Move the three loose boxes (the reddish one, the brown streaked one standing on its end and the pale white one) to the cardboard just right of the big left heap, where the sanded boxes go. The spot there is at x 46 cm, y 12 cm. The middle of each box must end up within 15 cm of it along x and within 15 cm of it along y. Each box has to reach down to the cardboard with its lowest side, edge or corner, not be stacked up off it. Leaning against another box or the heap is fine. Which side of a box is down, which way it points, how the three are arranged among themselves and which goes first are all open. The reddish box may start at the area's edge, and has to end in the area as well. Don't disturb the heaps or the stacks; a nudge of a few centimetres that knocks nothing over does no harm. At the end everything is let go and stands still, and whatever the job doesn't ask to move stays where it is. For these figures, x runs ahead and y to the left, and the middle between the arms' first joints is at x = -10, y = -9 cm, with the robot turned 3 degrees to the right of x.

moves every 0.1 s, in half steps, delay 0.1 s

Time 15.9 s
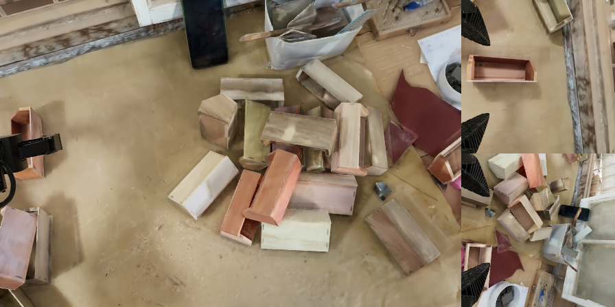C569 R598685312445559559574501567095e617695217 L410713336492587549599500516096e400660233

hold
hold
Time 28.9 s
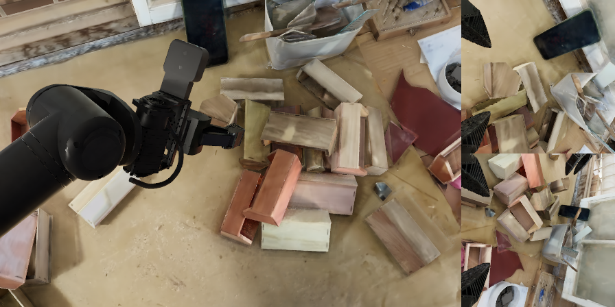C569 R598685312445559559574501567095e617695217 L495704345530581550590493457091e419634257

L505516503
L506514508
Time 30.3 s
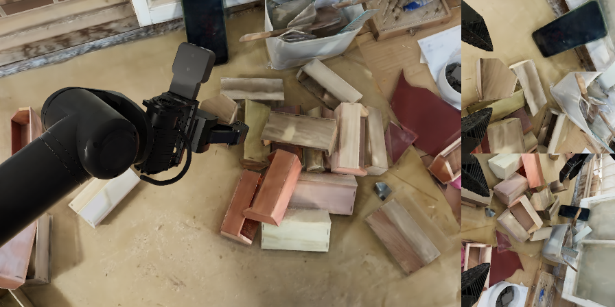C569 R598685312445559559574501567095e617695217 L497709348531581550590492457084e422637259

L500498500500500500468
L500498500500500500475
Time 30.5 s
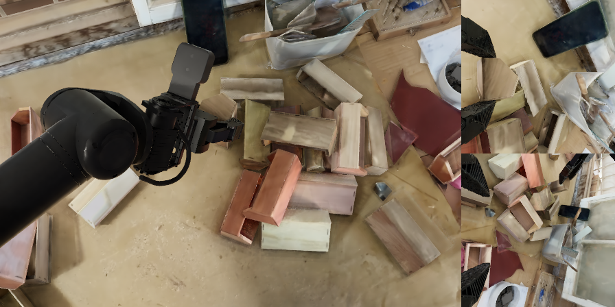C569 R598685312445559559574501567095e617695217 L497710348531581550590492457060e421637259

L498498500500500500475
L492484500500500500475
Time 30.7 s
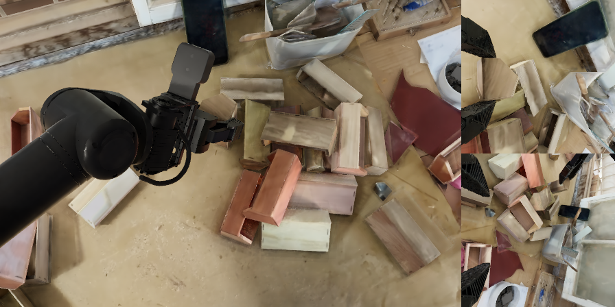C569 R598685312445559559574501567095e617695217 L497710347531581550590492457060e421637259

L484470500
L475450502
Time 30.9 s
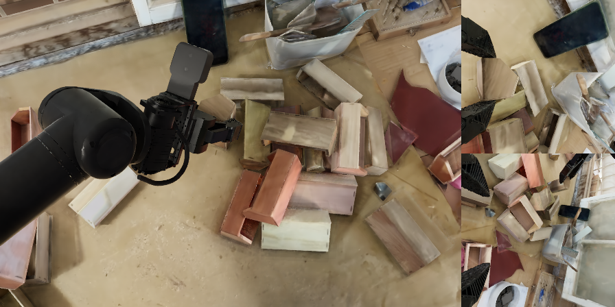C569 R598685312445559559574501567095e617695217 L496708347531581549590492457060e421636259

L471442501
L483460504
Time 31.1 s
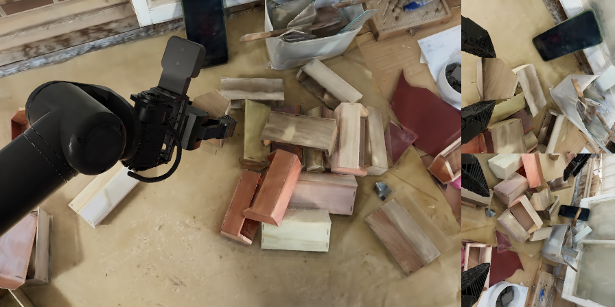C569 R598685312445559559574501567095e617695217 L493704347531581549590492457060e419634258

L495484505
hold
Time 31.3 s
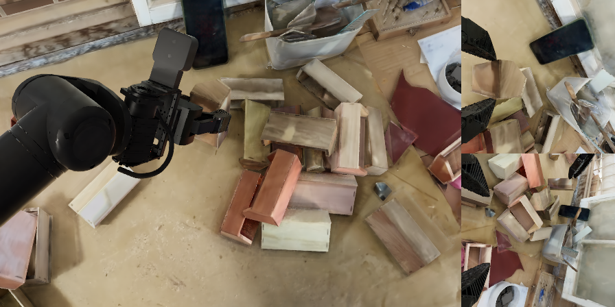C569 R598685312445559559574501567095e617695217 L492700347531581550590492457059e419632257

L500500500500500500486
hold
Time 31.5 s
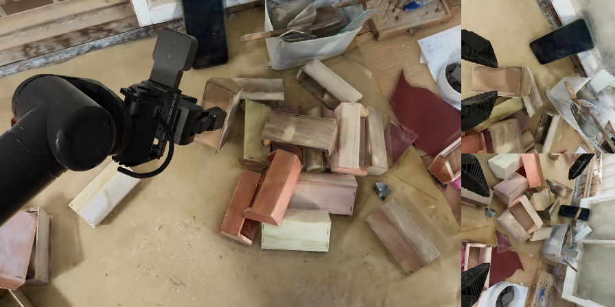C569 R598685312445559559574501567095e617695217 L492700347531581550590492457037e419632257

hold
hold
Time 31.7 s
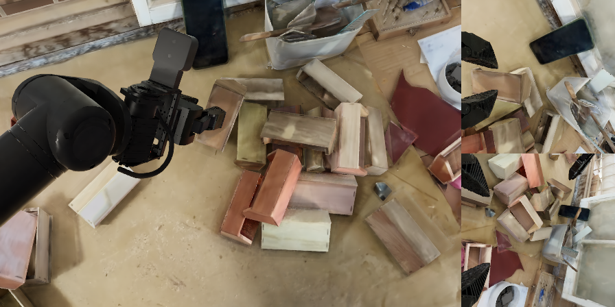C569 R598685312445559559574501567095e617695217 L492700347531581550590492457035e419632257

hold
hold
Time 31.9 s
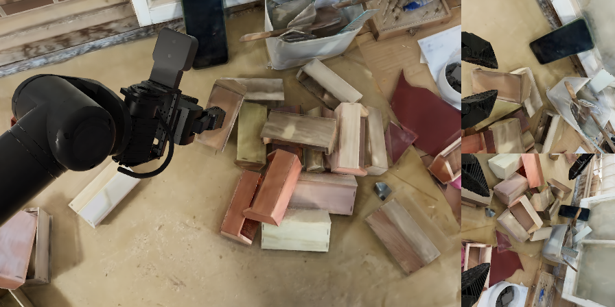C569 R598685312445559559574501567095e617695217 L492700347531581550590492457035e419632257

hold
L511498505503498505540
L520496509506496510540
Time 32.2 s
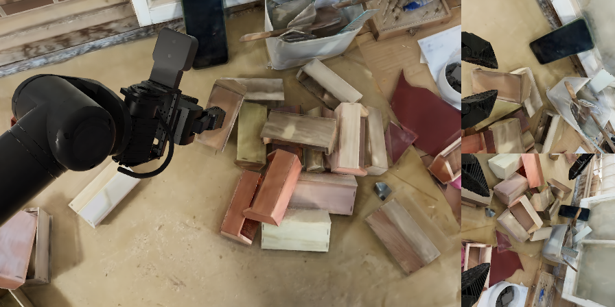C569 R598685312445559559574501567095e617695217 L492700348530581551590493457039e419632257

L535496510507496512540
L534498514509496514526
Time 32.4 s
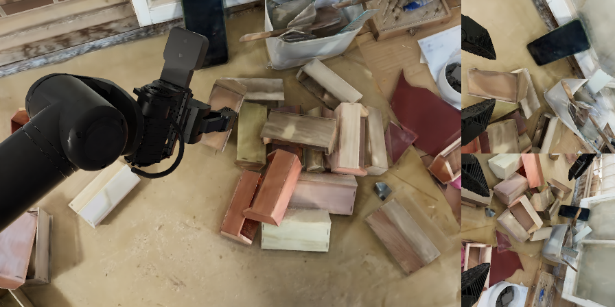C569 R598685312445559559574501567095e617695217 L494700349526581553591498459068e421632259

L535508519507496512515
L529518525506496510507
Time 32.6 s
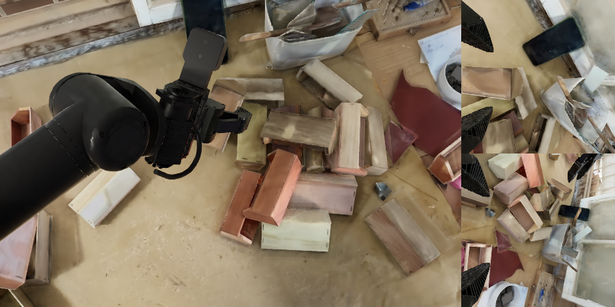C569 R598685312445559559574501567095e617695217 L497700351521580556592504461084e425632261

L519530523502498507500
L510534519
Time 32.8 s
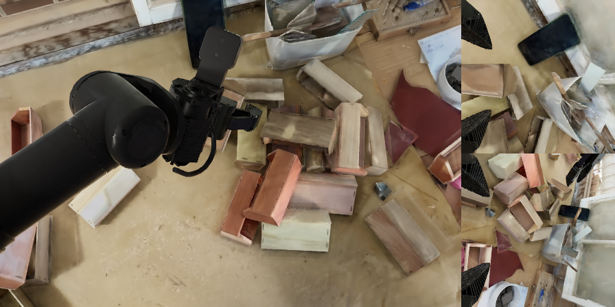C569 R598685312445559559574501567095e617695217 L500701353518579558592507462088e429632263

L505530515
L504518509
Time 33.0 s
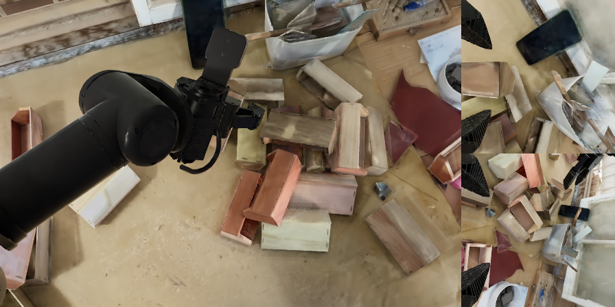C569 R598685312445559559574501567095e617695217 L501704355517580558592508462089e431633264

L504514507
L504514509
